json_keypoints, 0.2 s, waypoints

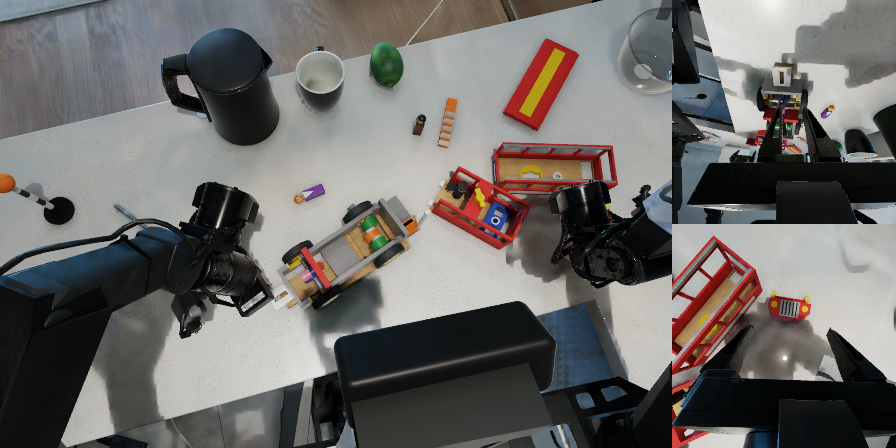R 265 -418 93, 23 -62 -75, -92 -39 4, 95. L 287 145 128, 0 -27 -96, 92 39 -10, 25. Camera 169 52 816, 26 -5 -96, -18 -98 0
{"right": {"points": [237.1, -344.2, 183.3, 317.9, -395.5, 90.8, 212.0, -440.6, 95.0]}, "left": {"points": [286.6, 177.3, 243.4, 307.5, 154.1, 125.4, 266.4, 136.7, 130.1]}}

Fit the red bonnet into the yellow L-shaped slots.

{"right": {"points": [243.2, -344.4, 162.9, 323.8, -401.8, 73.8, 215.7, -442.2, 76.8]}, "left": {"points": [286.6, 177.4, 243.4, 307.3, 154.1, 125.4, 266.4, 136.8, 130.0]}}
